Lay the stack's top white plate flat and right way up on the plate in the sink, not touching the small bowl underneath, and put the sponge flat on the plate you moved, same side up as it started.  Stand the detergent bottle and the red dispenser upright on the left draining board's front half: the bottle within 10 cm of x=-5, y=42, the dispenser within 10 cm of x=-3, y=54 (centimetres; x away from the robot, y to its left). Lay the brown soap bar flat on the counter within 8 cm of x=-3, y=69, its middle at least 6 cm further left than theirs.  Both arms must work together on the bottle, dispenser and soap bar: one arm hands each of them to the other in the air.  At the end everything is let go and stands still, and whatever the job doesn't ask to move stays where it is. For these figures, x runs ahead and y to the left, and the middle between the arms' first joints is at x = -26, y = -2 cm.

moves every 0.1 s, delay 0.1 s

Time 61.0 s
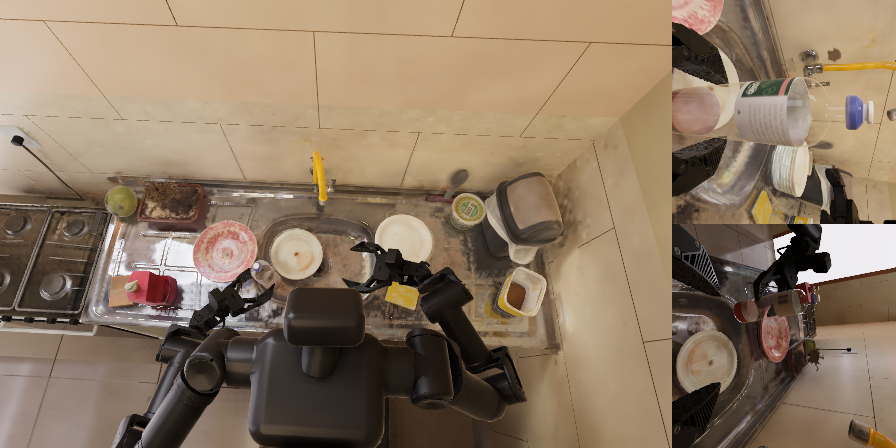C567 R503778335410536524527503596095e600759244 L444801331571528565568499426061e392745212

R560503495497498493500 L445501473499488501490
R559503495497498494500 L447503480498488501490
R559503496496499494500e508484486 L448504485497488501490
R552509493497499494500e503490485 L450505491496488502490
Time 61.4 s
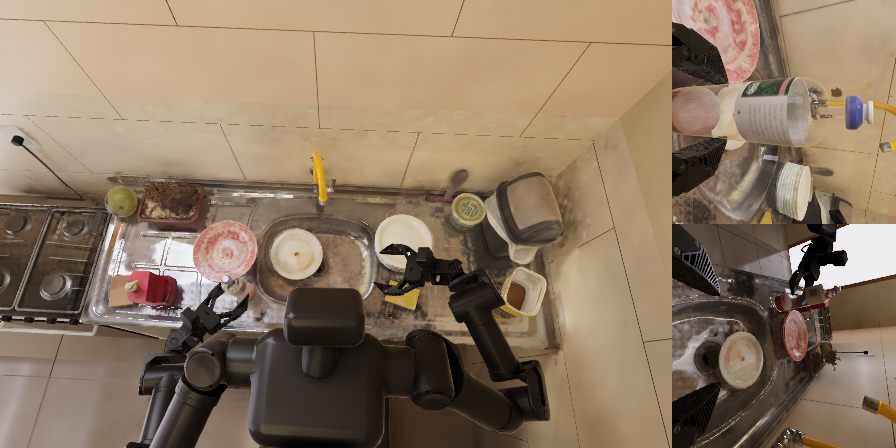C567 R524778332412543520524505597095e607750238 L425800323560528575578499437061e399739202

R546515492499499494500 L450506494496487502490
R534529486500499495500 L450505496496487502490
R526539483501500496500 L450506496495487501490
R517548477502500497500 L455504497495489501490
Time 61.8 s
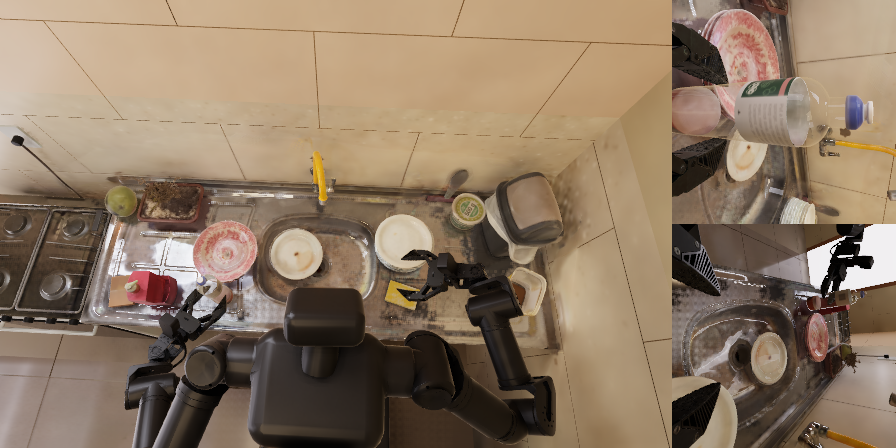C567 R543786328416551517522503598095e606747231 L402802321544534583589497454061e400735200

R513553475503500497500 L460504496496490502490
R510554473502500497500 L472502498497493502490
R511553475502500497500 L482502498498495501490
R514546480501501495500e484509486 L492501499
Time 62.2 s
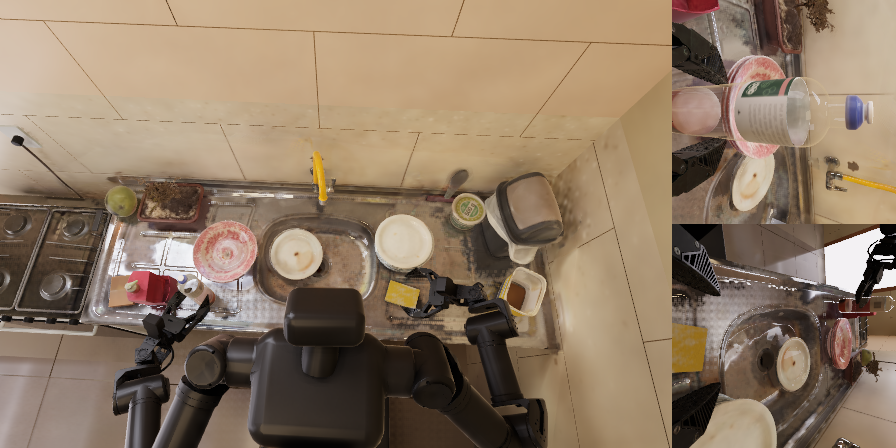C567 R548806319419555519521496598095e601748223 L388804321533539586594497465061e400734199

R517540485499503494500e487507489 L497501499e493494501
R521523497497505491500 Le492493502
R527513504495506488500 L501502498
R527501510495506488500 L500502499
